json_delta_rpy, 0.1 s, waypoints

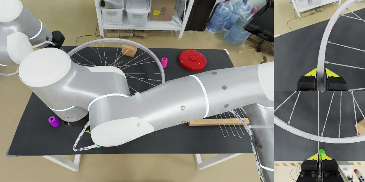R 372 170 120, 0 -5 -100, 5 -100 5, 4. L 797 388 84, 32 -13 -94, -39 -92 0, 14. Camera 150 15 722, 56 -4 -83, -1 -100 4

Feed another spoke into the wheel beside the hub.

{"right": {"position": {"x": 55.0, "y": -0.6, "z": -5.0}, "rotation": {"roll": 1.5, "pitch": 0.0, "yaw": -0.8}, "grip": 0.00}, "left": {"position": {"x": 0.1, "y": -0.5, "z": -0.3}, "rotation": {"roll": -0.2, "pitch": 0.0, "yaw": 0.0}, "grip": 0.00}}
